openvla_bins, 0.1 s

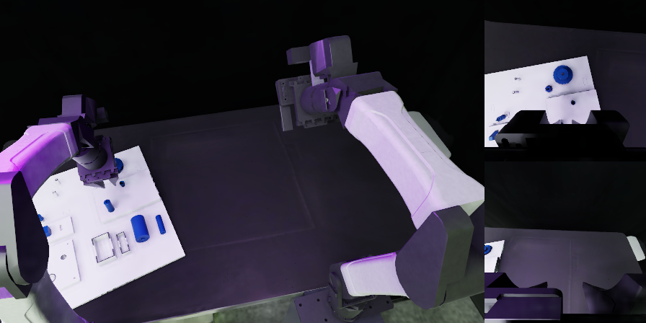R 129 -86 712, -20 -13 97, 97 -19 17, 73. L -325 55 775, -13 25 96, 96 -22 19, 23. Camera 719, 0 -63 -78

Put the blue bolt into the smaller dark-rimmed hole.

128 128 128 128 128 128 252 130 128 130 128 128 128 81
